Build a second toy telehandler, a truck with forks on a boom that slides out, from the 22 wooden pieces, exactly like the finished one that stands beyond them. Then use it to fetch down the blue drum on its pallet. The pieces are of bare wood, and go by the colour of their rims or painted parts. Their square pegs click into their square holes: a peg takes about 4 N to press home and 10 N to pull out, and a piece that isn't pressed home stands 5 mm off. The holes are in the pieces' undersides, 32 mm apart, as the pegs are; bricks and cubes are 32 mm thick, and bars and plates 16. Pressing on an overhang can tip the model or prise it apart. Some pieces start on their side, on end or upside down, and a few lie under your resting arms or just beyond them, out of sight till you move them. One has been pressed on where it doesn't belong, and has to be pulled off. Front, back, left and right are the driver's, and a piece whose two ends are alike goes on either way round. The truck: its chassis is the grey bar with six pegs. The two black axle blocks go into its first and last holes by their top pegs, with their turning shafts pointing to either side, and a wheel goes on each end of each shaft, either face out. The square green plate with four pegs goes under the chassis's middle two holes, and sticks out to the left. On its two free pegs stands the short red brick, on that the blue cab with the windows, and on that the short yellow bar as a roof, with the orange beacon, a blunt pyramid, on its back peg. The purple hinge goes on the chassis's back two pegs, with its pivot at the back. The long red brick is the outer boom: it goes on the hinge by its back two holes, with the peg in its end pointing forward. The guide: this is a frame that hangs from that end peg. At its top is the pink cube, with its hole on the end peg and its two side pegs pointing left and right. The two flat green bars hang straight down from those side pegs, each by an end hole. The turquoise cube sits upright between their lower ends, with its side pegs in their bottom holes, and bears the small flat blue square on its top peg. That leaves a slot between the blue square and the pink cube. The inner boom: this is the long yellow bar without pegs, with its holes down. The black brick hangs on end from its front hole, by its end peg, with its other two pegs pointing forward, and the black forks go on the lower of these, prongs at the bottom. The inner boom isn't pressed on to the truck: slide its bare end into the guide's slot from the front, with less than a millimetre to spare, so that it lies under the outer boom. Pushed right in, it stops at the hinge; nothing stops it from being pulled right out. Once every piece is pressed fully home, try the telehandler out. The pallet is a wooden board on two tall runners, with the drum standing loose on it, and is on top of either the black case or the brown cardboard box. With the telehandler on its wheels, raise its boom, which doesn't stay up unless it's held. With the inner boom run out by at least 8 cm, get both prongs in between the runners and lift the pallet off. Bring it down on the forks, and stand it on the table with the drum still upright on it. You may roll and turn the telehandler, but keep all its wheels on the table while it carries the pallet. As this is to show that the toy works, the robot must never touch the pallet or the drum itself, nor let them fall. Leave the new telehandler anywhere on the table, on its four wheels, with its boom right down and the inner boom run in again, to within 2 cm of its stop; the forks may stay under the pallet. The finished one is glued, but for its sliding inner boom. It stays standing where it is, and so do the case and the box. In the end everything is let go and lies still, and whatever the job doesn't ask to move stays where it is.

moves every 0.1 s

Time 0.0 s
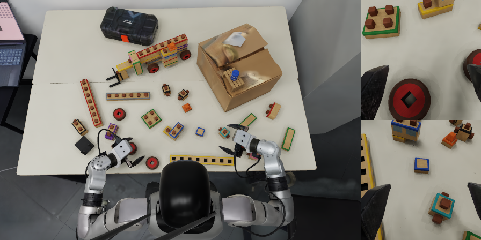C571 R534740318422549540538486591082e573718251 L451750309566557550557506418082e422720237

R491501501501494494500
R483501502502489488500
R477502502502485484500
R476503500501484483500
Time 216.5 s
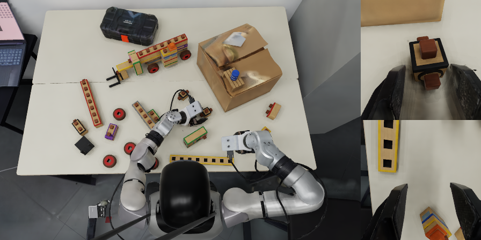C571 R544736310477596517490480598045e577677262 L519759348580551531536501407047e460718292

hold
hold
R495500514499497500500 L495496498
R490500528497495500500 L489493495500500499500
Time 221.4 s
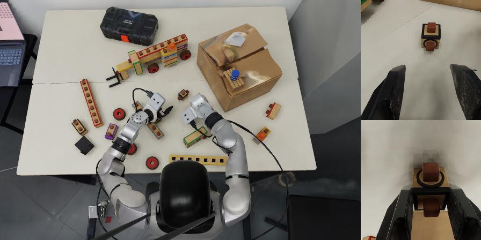C571 R519760349522596515449499586031e531698301 L480748356560550563572501431047e434718283

R502503498499500500469
R501503497499500500469
R501503498499500500469
R501493498
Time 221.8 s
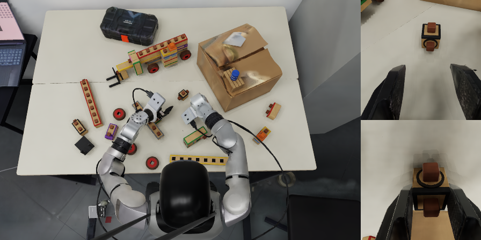C571 R520760349522597515449499586031e533697301 L480748356560550563572501431047e434718283

R500483497
R506474489499493500490
R512471482500486501490
R517478474499480501490
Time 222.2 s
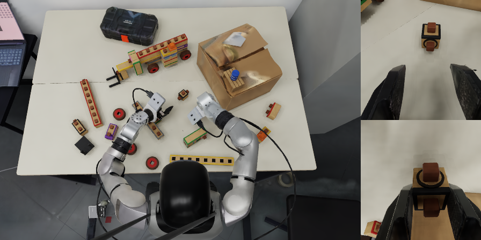C571 R526751346521596516443499582031e543691301 L480748356560550563572501431047e434718283

R512487470499475501490
R514496472500476501490
R512501476500478501490
R507503482500482501490
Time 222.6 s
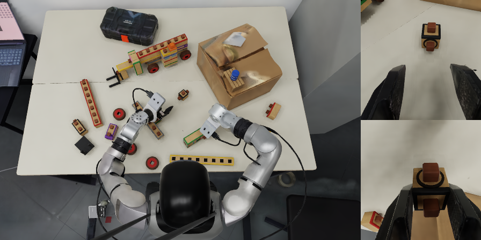C571 R533749337518596519426500568031e556685296 L480748356560550563572501431047e434718283

R505507486500486501490
R504508489500489501490
R504508492500491501490
R503506494500492501490
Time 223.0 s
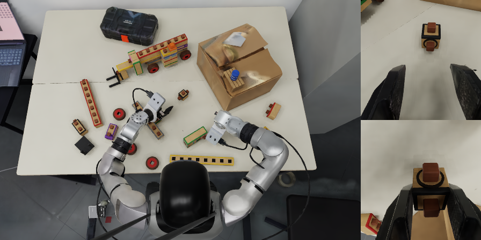C571 R536752333515597521417500556031e561685292 L480748356560550563572501431047e434718283

R502505495500494501490
R501504495501495501490
R501504495501495501490
R502504495501495501490
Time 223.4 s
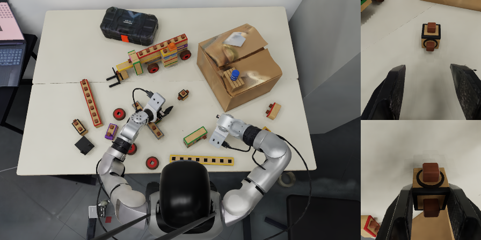C571 R538754331513597522414500552031e562685291 L480748356560550563572501431047e434718283

R501504496500495501490
R499502497500497500490
R498500499
R498499500
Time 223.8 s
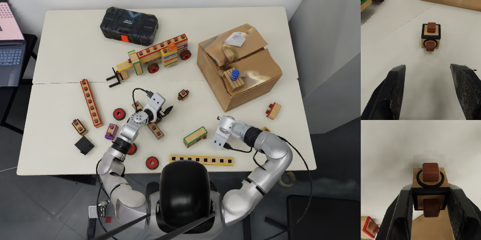C571 R539755330513597523413500549031e563685290 L480748356560550563572501431047e434718283

R497499500
R497499500
R497499500
R497499501
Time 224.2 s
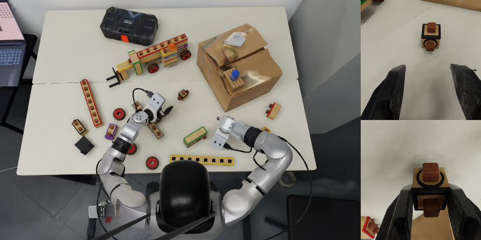C571 R538755330513597523413500549031e563685290 L480748356560550563572501431047e434718283

R498499501
hold
hold
hold
R500504500
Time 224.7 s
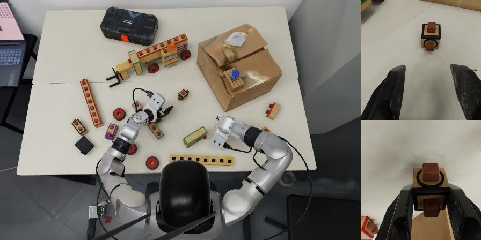C571 R538755330512597523413499549031e563685290 L480748356560550563572501431047e434718283

R500507499
R500509500
R501509501
R501509500
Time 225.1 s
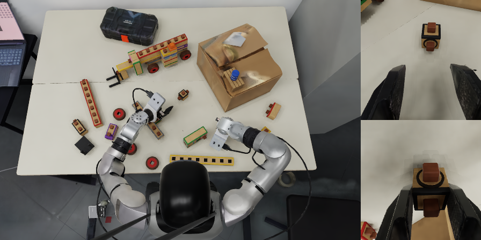C571 R538758330512597523413500549031e563687291 L480748356560550563572501431047e434718283

R501509500
R501506500
R502503501
R502501501
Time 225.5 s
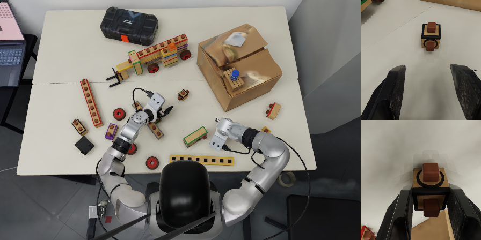C571 R538760330512597523413499549031e562688291 L480748356560550563572501431047e434718283

R502501500
hold
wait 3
R501501500500500501516
R501501500500500501516
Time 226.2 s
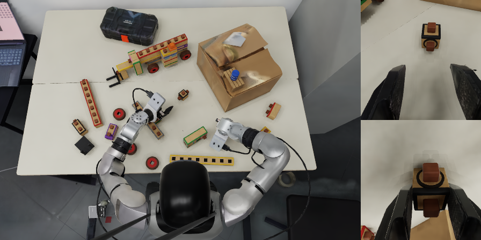C571 R538760330512597523413499549038e562688291 L480748356560550563572501431047e434718283

R500500500500500500513
hold
hold
hold
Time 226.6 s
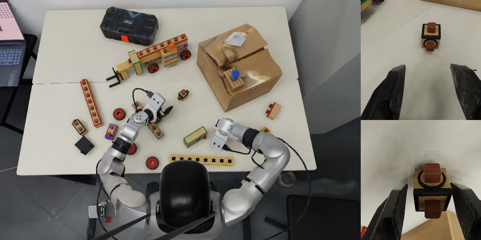C571 R538760330512597523413499549045e563688291 L480748356560550563572501431047e434718283

hold
R498491499 L489494507
R496483497 L477488515
R495482496 L472485518
R492482495499501505500 L470485519
